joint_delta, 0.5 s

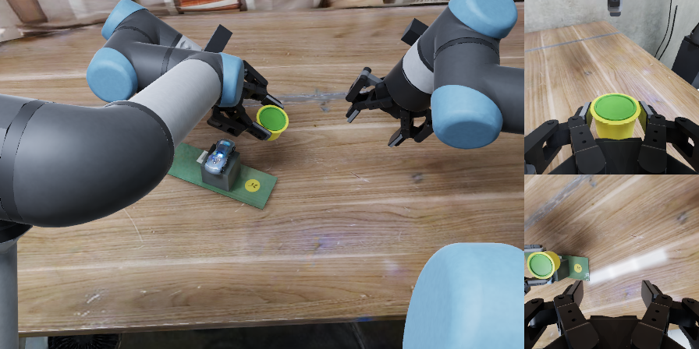R joints -193 -90 114 -119 -70 15, 517 -149 214, 15 31 -94, -43 -84 -34, 67. L joints -195 -54 87 -107 -150 109, 596 10 150, -36 -80 -48, -91 41 0, 52. Camera -104 66 1009, 56 -4 -82, -7 -100 0

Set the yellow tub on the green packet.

R271331556698503256501 L650586419775426779460
